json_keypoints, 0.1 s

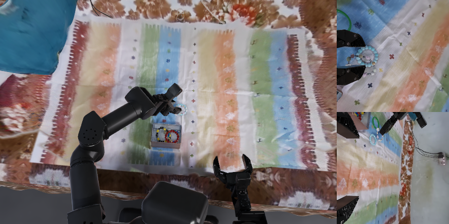R 372 -227 198, 94 14 -30, 16 -99 3, 82. L 611 15 96, 38 -42 -83, -74 -67 0, 8. Camera 54 33 1357, 38 1 -92, 8 -100 2
{"right": {"points": [258.5, -244.7, 233.4, 363.6, -176.9, 196.3, 379.8, -278.0, 198.8]}, "left": {"points": [566.1, 65.7, 195.3, 601.2, 6.2, 96.2, 621.7, 24.7, 96.2]}}

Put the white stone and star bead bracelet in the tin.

{"left": {"points": [556.6, 61.9, 216.4, 598.4, 6.8, 117.9, 612.2, 21.2, 117.7]}}
